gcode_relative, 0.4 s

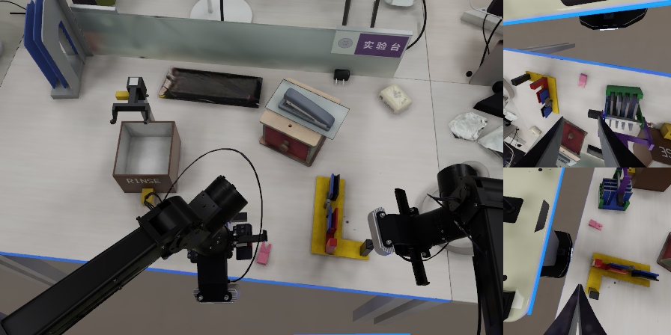R 219 -229 175, -3 63 -77, 100 6 2, 0. L 214 37 180, 7 -31 -95, 3 95 -31, 43. Camera 1 0 953, 44 0 -90, -1 -100 -1

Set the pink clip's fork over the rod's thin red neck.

T1 G91 G1 X0.1 Y-0.5 Z0.5
T2 G91 G1 X-0.3 Y-21.7 Z-44.1 A5.1 B-6.4 C-5.9 S42.9
